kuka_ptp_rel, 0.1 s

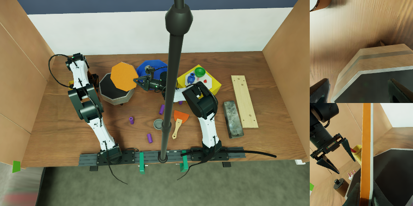R joints 35 121 63 58 -38 36, 396 134 184, 28 96 -2, 77 -24 -59, 8. L joints 19 114 102 -78 6 -74, 361 367 141, 0 -9 -100, 100 8 0, 62. Camera -189 46 992, 47 -1 -88, -4 -100 0

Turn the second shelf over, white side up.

R: PTP_REL {A1 -0.08, A2 0.47, A3 0.30, A4 0.67, A5 -0.48, A6 -11.31}
R: GRIP(0.0)
L: GRIP(61.5)
